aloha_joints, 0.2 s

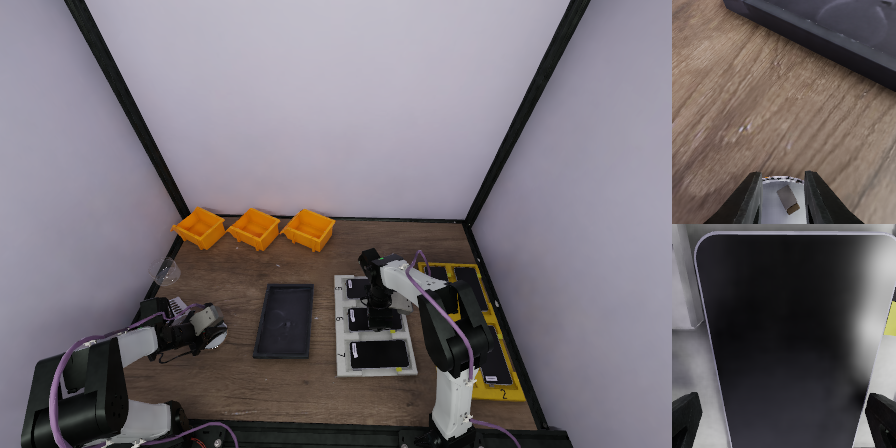R joints 22 112 76 -54 0 109, 322 -173 28, -2 -2 -100, -100 -5 2, 87. L joints 21 83 27 -12 46 67, 270 285 36, 50 -57 -65, -79 -61 -9, 21. Camera -83 -48 859, 69 0 -73, 2 -100 1
[0.363, 1.452, 0.468, -0.207, 0.797, 1.169, 0.24, 0.389, 1.954, 1.324, -0.946, 0.003, 1.901, 1.00]

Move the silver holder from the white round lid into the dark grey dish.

[0.363, 1.452, 0.468, -0.207, 0.797, 1.169, 0.25, 0.417, 1.782, 1.231, -0.998, -0.006, 1.929, 1.00]
